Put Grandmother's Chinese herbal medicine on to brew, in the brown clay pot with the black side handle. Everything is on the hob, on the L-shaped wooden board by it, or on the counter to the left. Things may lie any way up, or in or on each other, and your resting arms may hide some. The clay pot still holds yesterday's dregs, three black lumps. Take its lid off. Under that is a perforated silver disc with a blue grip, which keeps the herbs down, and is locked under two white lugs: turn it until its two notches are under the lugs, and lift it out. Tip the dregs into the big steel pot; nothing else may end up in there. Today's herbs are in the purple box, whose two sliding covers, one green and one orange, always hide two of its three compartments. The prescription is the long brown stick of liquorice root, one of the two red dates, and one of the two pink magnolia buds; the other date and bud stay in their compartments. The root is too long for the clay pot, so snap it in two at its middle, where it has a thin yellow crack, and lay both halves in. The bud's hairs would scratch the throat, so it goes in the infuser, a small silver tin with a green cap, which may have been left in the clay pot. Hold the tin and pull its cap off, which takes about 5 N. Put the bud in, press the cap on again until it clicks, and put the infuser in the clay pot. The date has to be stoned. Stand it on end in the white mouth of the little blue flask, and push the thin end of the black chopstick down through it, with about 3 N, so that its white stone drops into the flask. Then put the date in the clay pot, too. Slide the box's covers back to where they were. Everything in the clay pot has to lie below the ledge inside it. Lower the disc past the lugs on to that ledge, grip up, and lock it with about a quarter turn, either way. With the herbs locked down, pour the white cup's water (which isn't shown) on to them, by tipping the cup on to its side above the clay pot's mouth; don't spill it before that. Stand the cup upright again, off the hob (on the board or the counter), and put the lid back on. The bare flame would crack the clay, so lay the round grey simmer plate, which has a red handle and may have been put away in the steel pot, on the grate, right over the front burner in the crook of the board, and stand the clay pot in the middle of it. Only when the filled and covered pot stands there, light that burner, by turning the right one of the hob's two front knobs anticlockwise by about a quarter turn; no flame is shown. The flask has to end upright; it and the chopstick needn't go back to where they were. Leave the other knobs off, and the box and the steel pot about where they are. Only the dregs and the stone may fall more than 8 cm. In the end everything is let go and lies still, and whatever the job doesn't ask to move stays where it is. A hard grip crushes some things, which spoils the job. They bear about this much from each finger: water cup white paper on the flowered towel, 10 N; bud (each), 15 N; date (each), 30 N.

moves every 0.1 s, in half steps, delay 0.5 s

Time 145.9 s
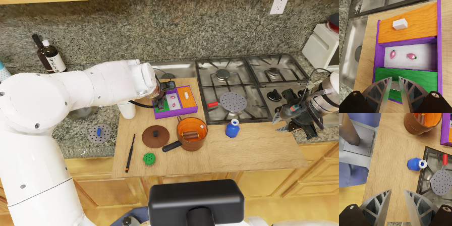C550 R577628347475594522474471592022e600547253 L486656409524582553522548415021e433562309

L478494439487518479500
L473496450491512483500
L477500449491512483500
L478502437487516481500
L475506450489512485500
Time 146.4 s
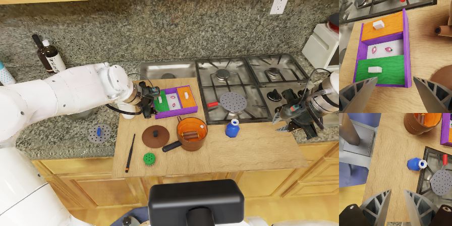C550 R577628347475594522474471592022e600547253 L480654393545581538516534407056e417563299

L475508452489512485500
L475514440487516481500
L475518452489512483500
L477520453489512483500
L477520441487516481500
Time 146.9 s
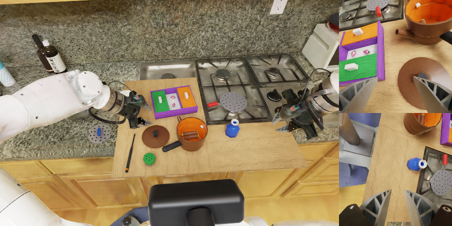C550 R577628347475594522474471592022e600547253 L475654380560576524509524403056e407567293

L477520451489512485500
L477520453489512483500
L479518449487514481500
L477522453489512485500
L489510475494506492500
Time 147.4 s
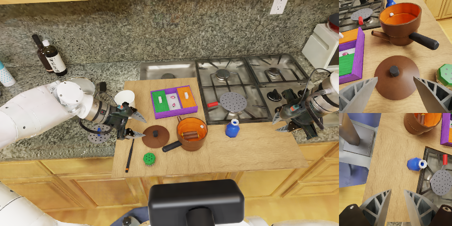C550 R577628347475594522474471592022e600547253 L470657366574567508498514401056e401574290

L491506481494504492500
L491504477494508492500
L489510477494506492500
L493506482496504494500
L495506486496504494500
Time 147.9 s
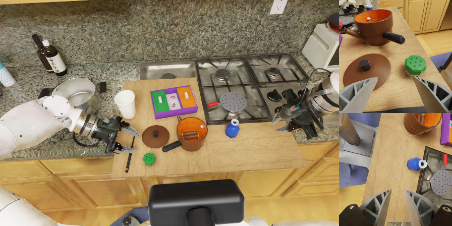C550 R577628347475594522474471592022e600547253 L464662353582556492487505401056e397582289

L497504488498504494500
L495506488498504496500
L495502488498504496500
L495504488498504496500
L498502494
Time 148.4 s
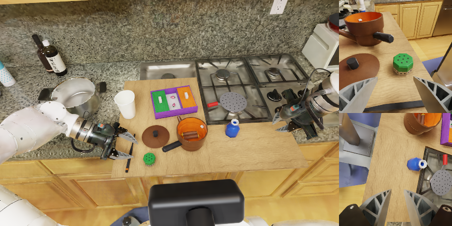C550 R577628347475594522474471592022e600547253 L462663348585551486483502401056e397585290

hold
hold
hold
hold
L524512497
